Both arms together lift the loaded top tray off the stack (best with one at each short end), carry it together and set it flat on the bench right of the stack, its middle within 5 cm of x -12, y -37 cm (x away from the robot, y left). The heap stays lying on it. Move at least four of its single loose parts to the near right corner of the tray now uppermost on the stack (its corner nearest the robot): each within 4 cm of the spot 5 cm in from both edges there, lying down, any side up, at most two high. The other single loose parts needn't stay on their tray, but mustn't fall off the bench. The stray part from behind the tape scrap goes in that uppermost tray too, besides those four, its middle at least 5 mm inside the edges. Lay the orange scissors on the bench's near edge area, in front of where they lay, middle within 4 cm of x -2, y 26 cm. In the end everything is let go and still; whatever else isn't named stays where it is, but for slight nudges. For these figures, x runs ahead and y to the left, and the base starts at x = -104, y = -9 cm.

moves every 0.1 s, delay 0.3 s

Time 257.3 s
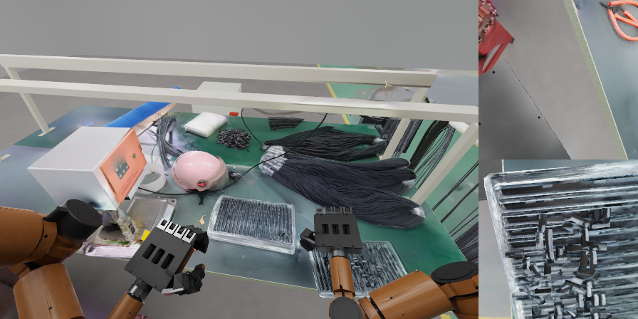C539 R574679355510599511425515435023e624630294 L468659325537592516484489598041e381621311 E500539

R494500502
R488500503
R491499502
R492499503500497500500
R488499504499495500500
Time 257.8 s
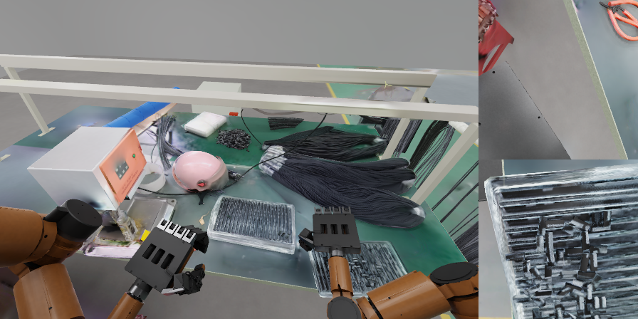C539 R572679355511599510425515435023e622631294 L468659325537592516484489598041e381621311 E500539

R488499504500495500500
R492499503500496501500
R492499503500497500500
R488499504500497500500
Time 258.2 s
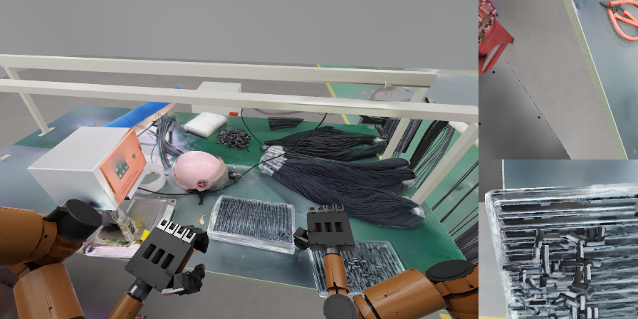C539 R568679356510599510428514432023e621630295 L468659325537592516484489598041e381621311 E500539

R487499504500496500500
R487499504500496500500
R487499504500497500500
R490500504
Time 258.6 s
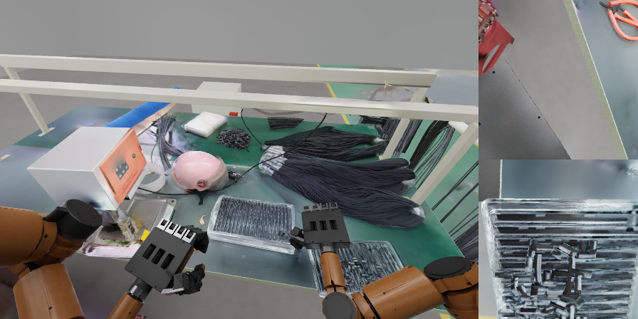C539 R562679358509599511432514428023e620629297 L468659325537592516484489598041e381621311 E500539

R490500504500498500500
R488499504500496500500
R488499504500497500500
R488499504500497500500
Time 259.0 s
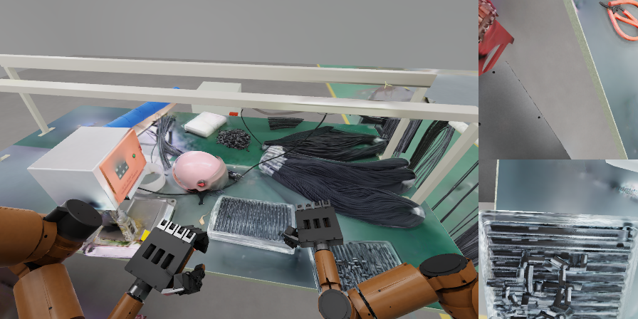C539 R558679359509599511435514425023e618629298 L468659325537592516484489598041e381621311 E500539

R487499504500497500500
R490499503500498500500
R489499503500498501500
R488499504500498500500
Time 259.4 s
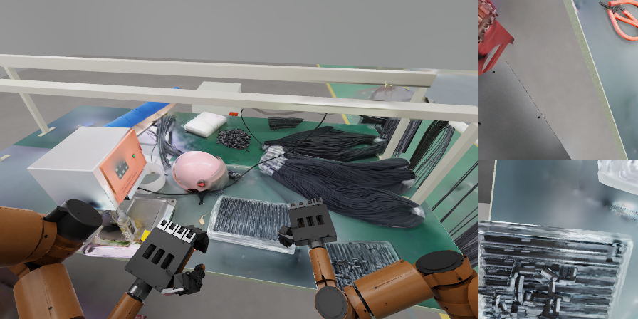C539 R552679361508599511439514422023e616628299 L468659325537592516484489598041e381621311 E500539

R488499504500498500500
R488499504500498500500
R489499504500498500500
R489499503500498500500
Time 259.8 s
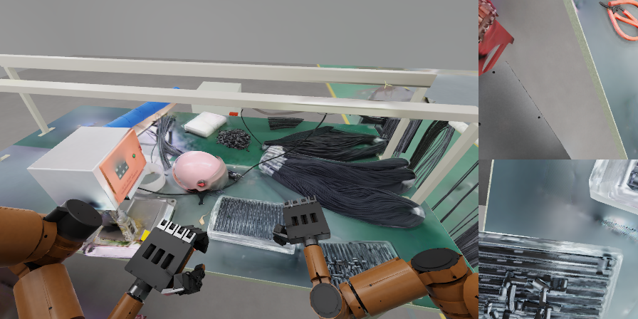C539 R547679363507599511442513420023e613627300 L468659325537592516484489598041e381621311 E500539

R494499502
R495501502
R494504502500499500500
R494503502
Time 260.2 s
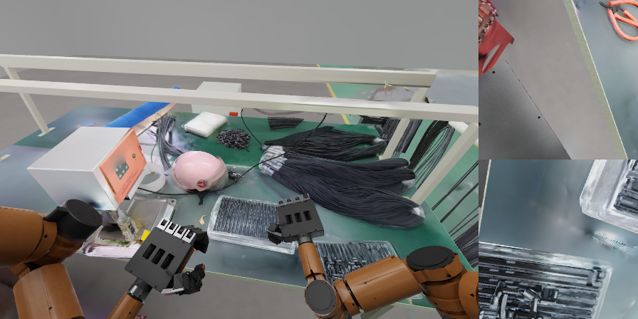C539 R542678364507599511444513418023e610626301 L468659325537592516484489598041e381621311 E500539

R495503502501499500500
R494503501
R495502501
R496502501500499500500
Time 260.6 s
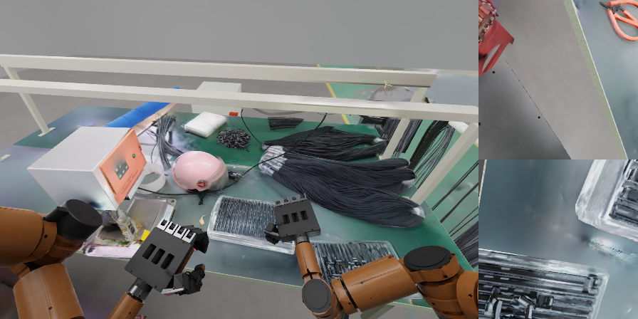C539 R540680365507599511445513418023e609626301 L468659325537592516484489598041e381621311 E500539

R496502501
R497501502
R497501501
R497501501500499500500
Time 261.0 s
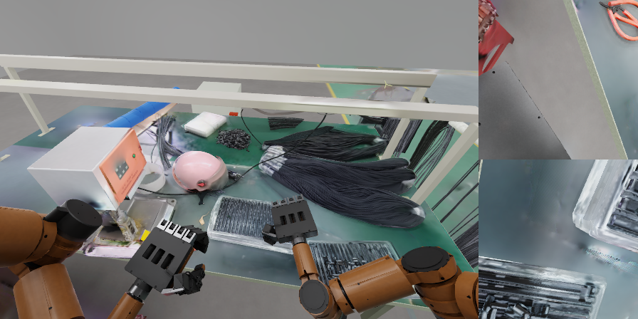C539 R538681366507599512446514417023e607626300 L468659325537592516484489598041e381621311 E500539

R497501501
R498501501
R498501500
R499501500
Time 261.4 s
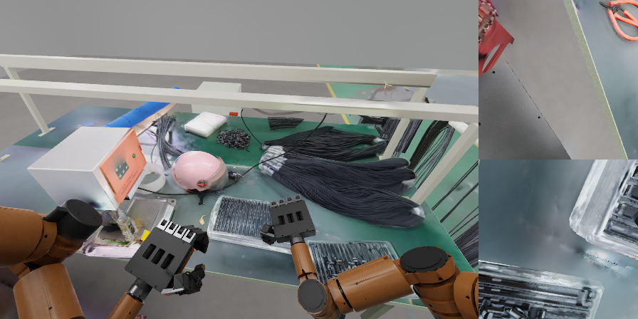C539 R537682366507599512447514416023e606626300 L468659325537592516484489598041e381621311 E500539

R500502500e499497504
R500502500e499497504
R500501501
R500502500
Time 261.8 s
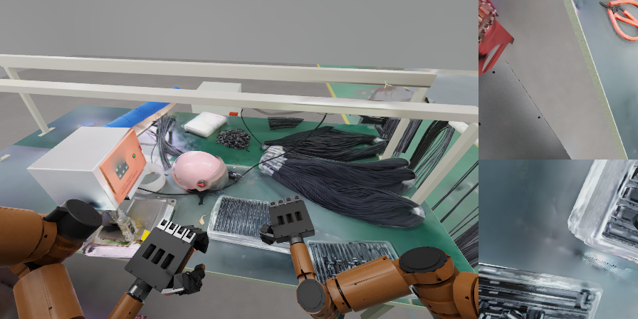C539 R536682366507599512447514416023e605626300 L468659325537592516484489598041e381621311 E500539

R500502500
R500502500
R500502500
R500503500
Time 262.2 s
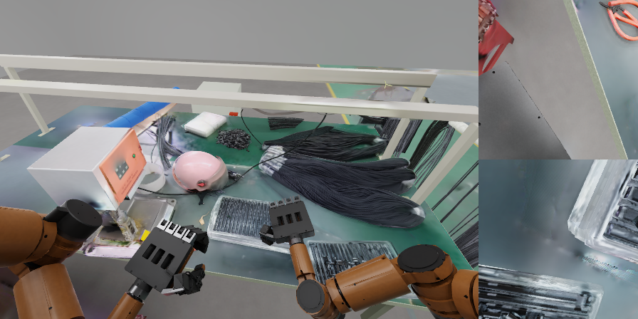C539 R536683367507599512447514416023e604625301 L468659325537592516484489598041e381621311 E500539

hold
hold
hold
hold
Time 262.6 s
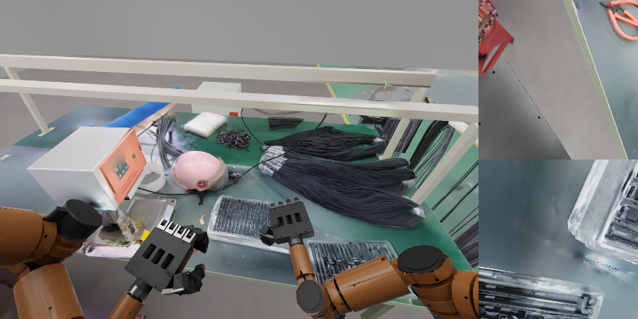C539 R536684367507599512447514416023e604625300 L468659325537592516484489598041e381621311 E500539

hold
R500499500500500500518
R500498500500500501518
R500493500
R500489501
R500477501
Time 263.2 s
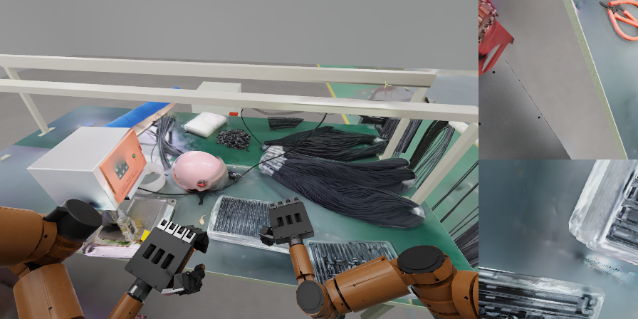C539 R536684366506599512447514416039e604625301 L468659325537592516484489598041e381621311 E500539

R501465500
R502463501
R502463502
R502463502
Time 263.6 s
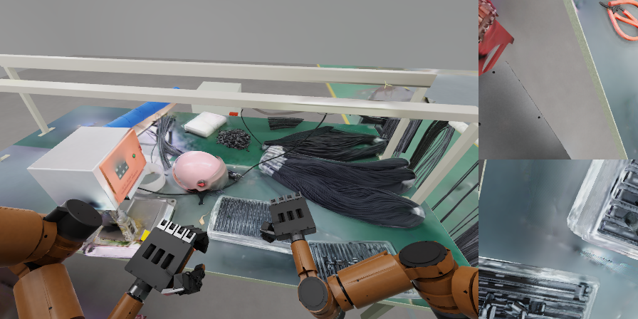C539 R536676366506599512447514416041e607624304 L468659325537592516484489598041e381621311 E500539

R502463501
R501480501
R500496501
hold
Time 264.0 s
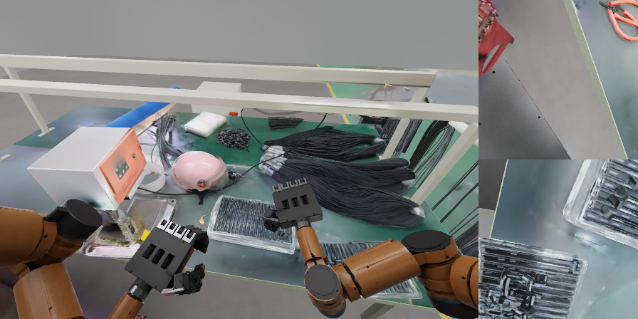C539 R537662367506599512447514416041e610621309 L468659325537592516484489598041e381621311 E500539

hold
B500495499
B500490500
B500485500
B499481500
B499479500
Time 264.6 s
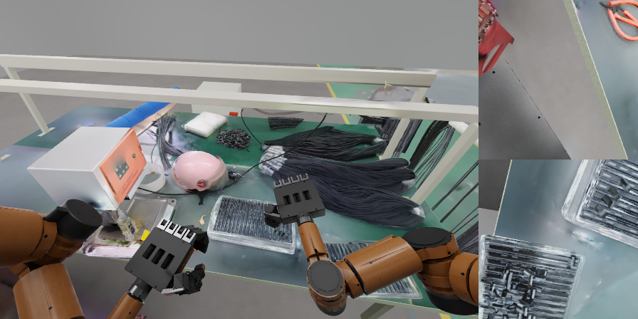C539 R538657367506599512447513416041e611620310 L468659325537592516484489598041e382621311 E500539

B499479500
B499479500
B499479500
B499479500
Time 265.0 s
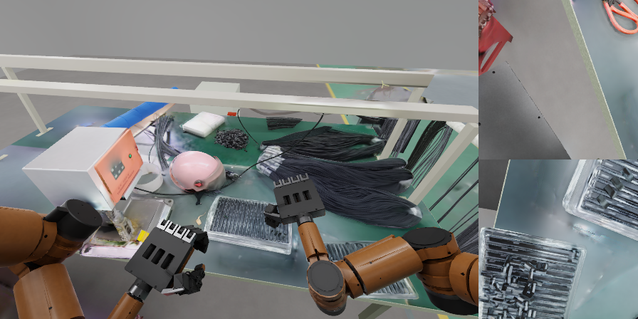C539 R542654370506599512448513416041e615618314 L472656328537592517483489598041e386619313 E500539

B498479500
B498479500
B498479500
B499479500
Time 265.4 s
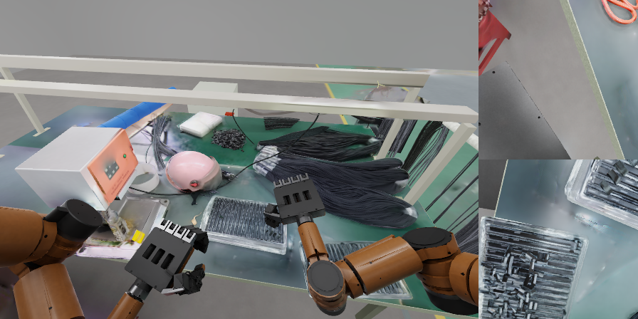C539 R540655369506599512448513416041e613619314 L471657327537592517483489598041e384619312 E500539

B499478500
B499478500
B499478500
B498484500
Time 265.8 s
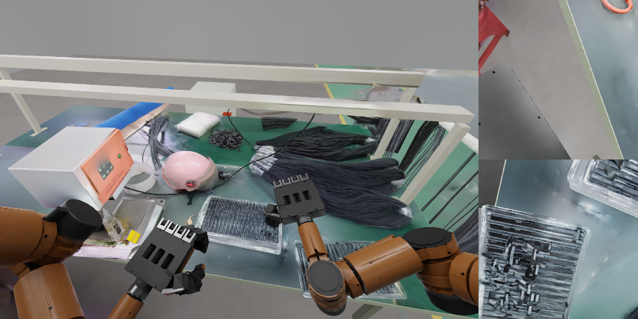C540 R541658366506599512448513416041e614622310 L471660324537592517483489598041e385623309 E500539

B498489500
B498494500
hold
hold
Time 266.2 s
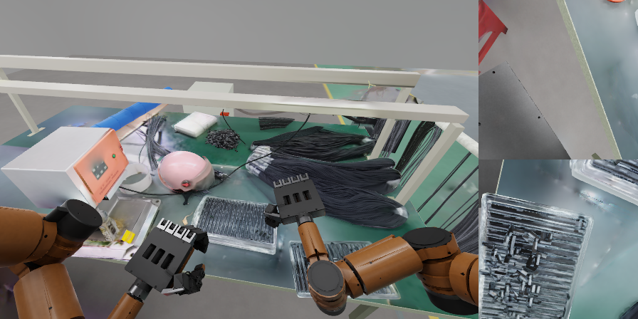C539 R539654366506599512448513416041e612617311 L470656324537592517483489598041e383618309 E500539

hold
hold
E675614
E675614
E628566
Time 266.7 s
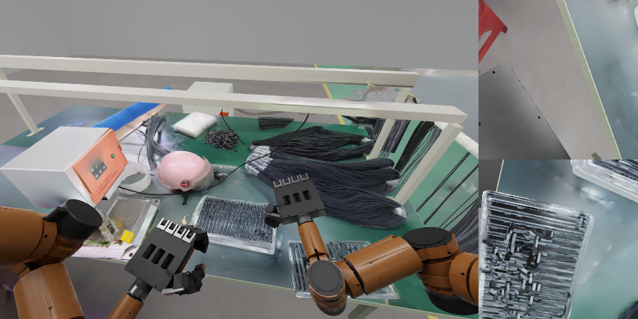C539 R539654367506599512448513416041e612617311 L470656324537592517483489598041e383618309 E504542

E557516
E512502
hold
hold
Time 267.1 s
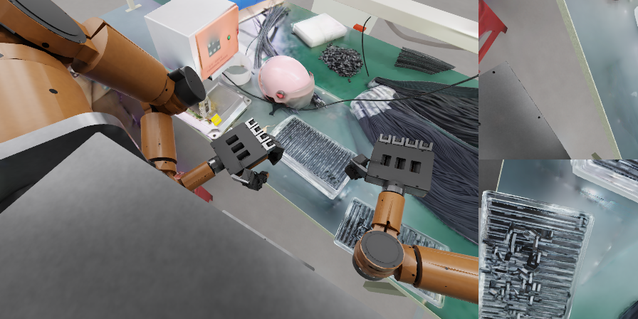C562 R604649324511599507411513457041e636612238 L523651326540592494538489592041e442613359 E533562

B494498500
B489498500
B484498500
B481498500
B479499500
B479499500
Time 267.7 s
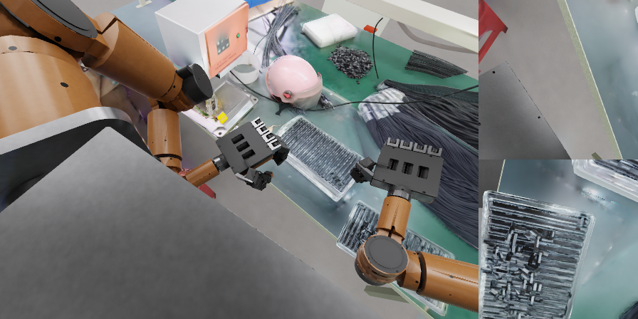C562 R607649319512599507409513460041e636612232 L526651324540592493542489590041e447613361 E535562

B479500500
B479500500
B479501500
B479501500
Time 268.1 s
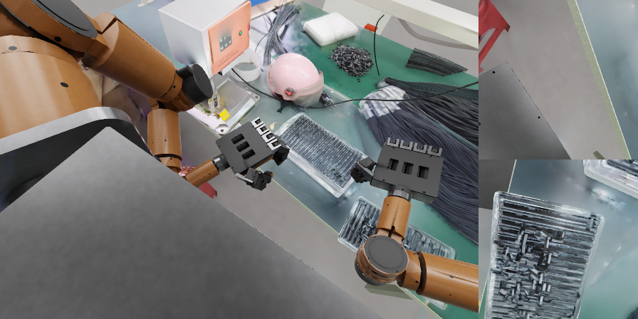C561 R606652320512599507409513460041e635616232 L525654325540592493542489590041e445616361 E535562

B479501500
B479501500
B479501500
B479501500
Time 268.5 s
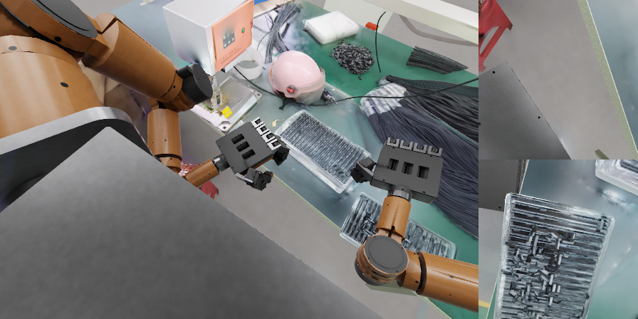C561 R610648318512599507409513461041e638611230 L529650324540592493543489590041e450612361 E535562

B478501500
B478501500
B478501500
B479502500
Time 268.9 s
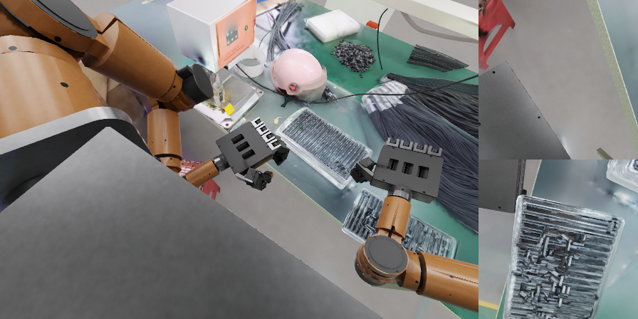C562 R612648317512599507409513462041e639612229 L531650323540592492543489590041e452613361 E535562

B479502500
B479502500
B479501500
B479501500
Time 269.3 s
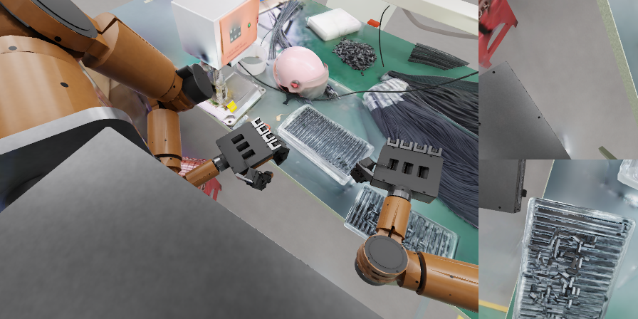C562 R607649317512599507409513461041e635612230 L526651323540592493543489590041e447613360 E535562

B479501500
B479501500
B479501500
B478501500
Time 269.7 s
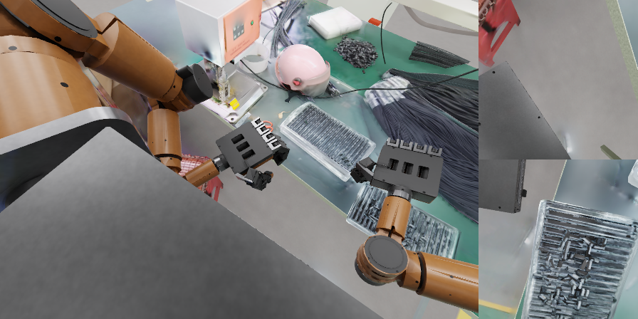C562 R612653314512599507409513460041e640616226 L530655318540592493542489590041e451617355 E535562

B478501500
B478502500
B479502500
B479502500
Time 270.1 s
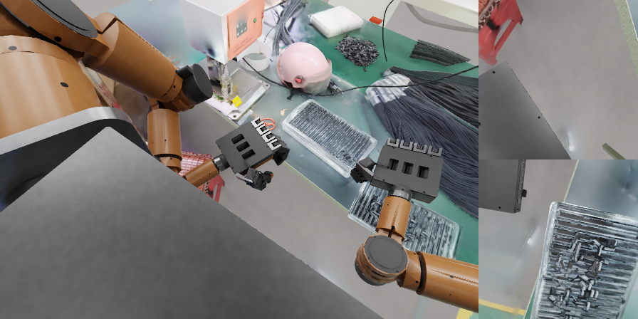C562 R609649317512599507409513461041e637613230 L528651323540592493542489590041e448614360 E535562

B479501500
B479501500
B479501500
B479501500
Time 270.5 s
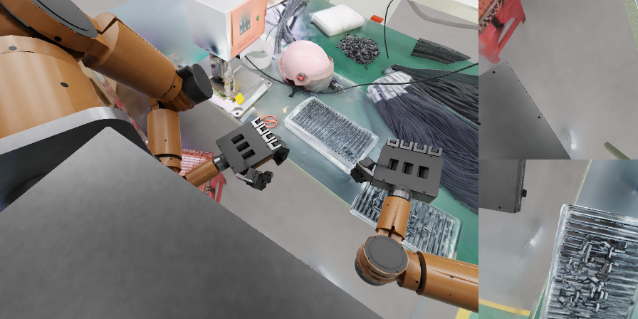C562 R609650317512599507409513462041e636614228 L528652323540592492543489590041e449614361 E535562

B479501500
B479501500
B478501500
B478501500
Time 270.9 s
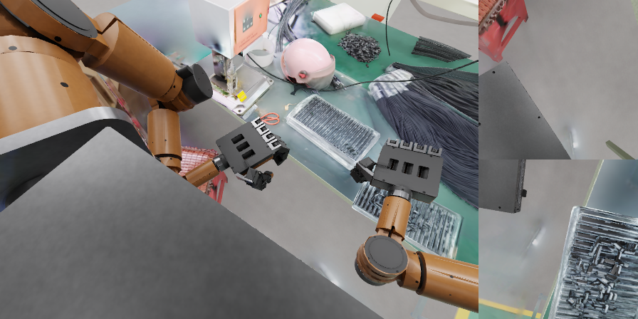C562 R609648319512599507409513461041e637612231 L528650324540592493542489590041e448613362 E535562

B478502500
B479502500
B479502500
B479501500
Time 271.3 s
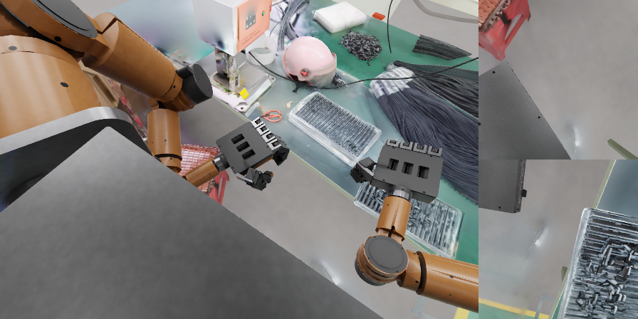C562 R608645320512599507409513460041e636609233 L527647325540592493542489590041e447610362 E535562

B479501500
B479501500
B479501500
B479501500
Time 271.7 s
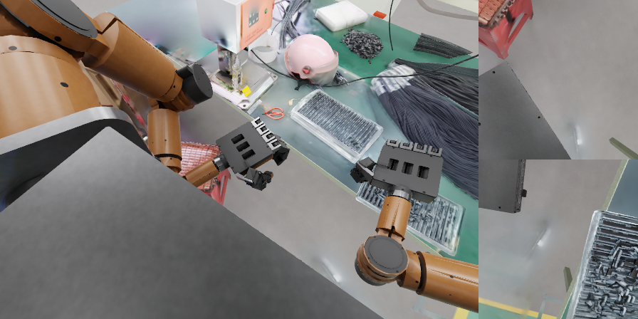C562 R611649322512599507409513461041e639613234 L530651327540592493542489590041e450613364 E535562

B479501500
B478501500
B478502500
B478502500
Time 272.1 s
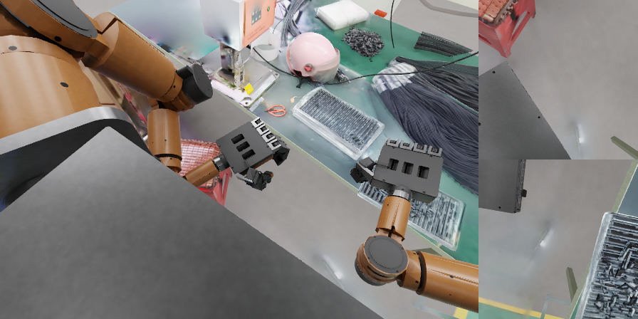C562 R610646319512599507409513461041e637609231 L529648324540592493543489590041e449610362 E535562

B479502500
B479501500
B479501500
B479501500
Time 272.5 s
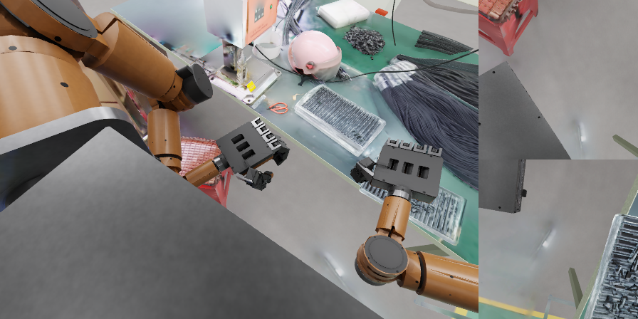C562 R608650316512599507409513460041e636614228 L526652321540592493542489590041e447615357 E535562

B479501500
B479501500
B479501500
B479501500
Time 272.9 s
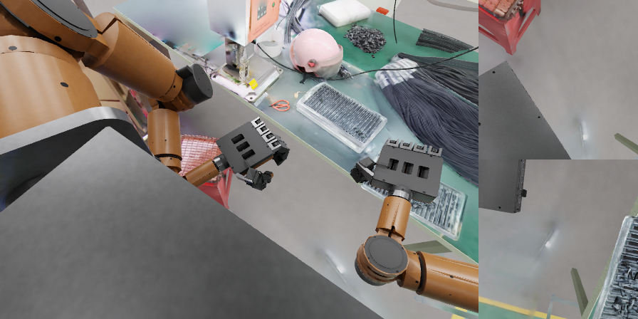C562 R612647318512599507410513459041e641610231 L530649322540592493541489591041e451611358 E535562

B478501500
B478502500
B478502500
B479502500
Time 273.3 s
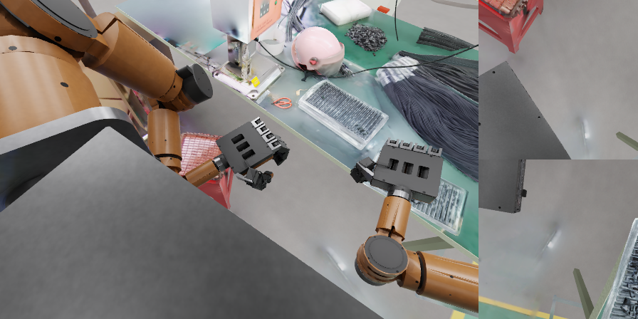C562 R608646318512599507409513460041e637610230 L527649322540592493542489590041e447611359 E535562

B479501500
B479501500
B479501500
B479501500
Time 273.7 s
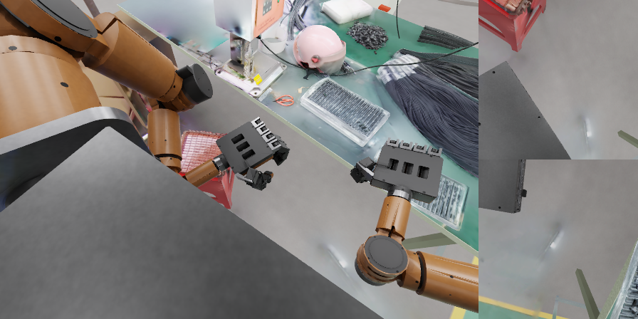C561 R610645319512599507409513461041e638609231 L529647324540592493542489590041e449610362 E535562

B484501500
B489501500
B493501500
hold
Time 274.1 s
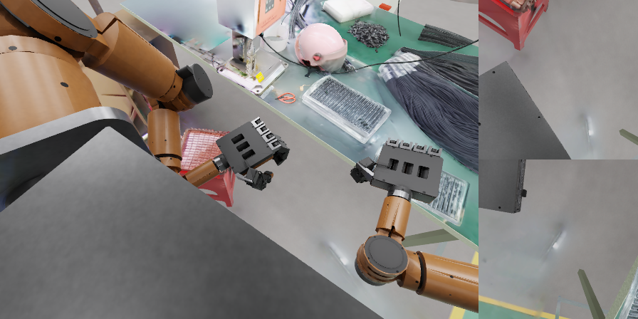C562 R608649316512599507408513462041e635612228 L527651322539592492544489589041e448613361 E535562

hold
hold
hold
L495502504498499500476
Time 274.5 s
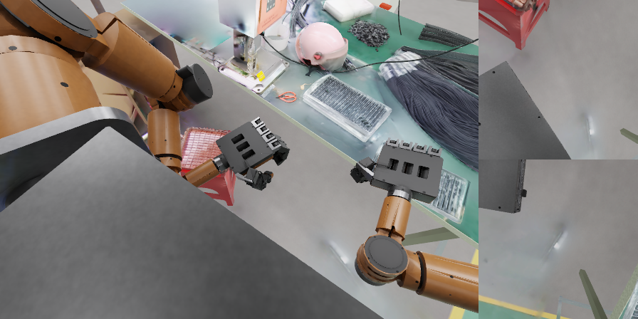C562 R609649318512599507409513461041e637612230 L528651323540592493542489590041e448613361 E535562

L491504507496498501476
L490505508496497501500
L490505508496497500500
L489505507496497501500
L489505507497497501500
L490505507496497501500
